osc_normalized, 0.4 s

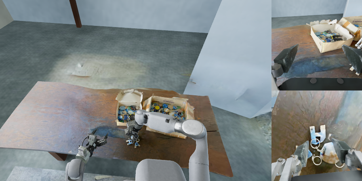R 450 132 46, -12 23 -97, 89 45 -1, 51. L 420 338 199, 93 -25 -26, -26 -97 0, 88. Camera -52 79 1188, 67 4 -74, 9 -100 3

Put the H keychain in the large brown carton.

[-0.057, 0.080, -0.155, -0.001, 0.000, -0.003, -0.19, 0.000, 0.000, 0.000, 0.000, 0.000, 0.000, -1.00]
